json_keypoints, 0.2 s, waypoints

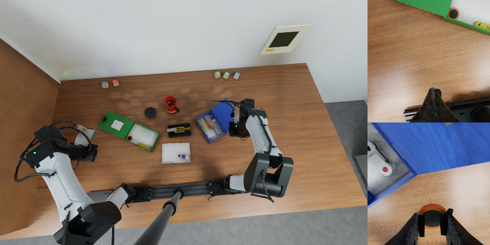R 259 -308 102, -1 0 -100, -19 -98 0, 30. L 201 362 214, 20 -4 -98, -20 -98 0, 0. Camera 55 -27 896, 34 -2 -94, -8 -100 -1
{"right": {"points": [260.2, -308.4, 222.0, 263.3, -283.6, 102.1, 253.8, -332.2, 102.0]}, "left": {"points": [176.3, 366.8, 331.1, 198.5, 352.1, 213.7, 202.5, 371.7, 213.7]}}

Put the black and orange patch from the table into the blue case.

{"right": {"points": [261.2, -284.5, 228.9, 272.0, -264.9, 108.9, 251.1, -305.0, 108.9]}, "left": {"points": [176.2, 366.7, 331.3, 198.4, 352.0, 213.9, 202.4, 371.6, 213.9]}}
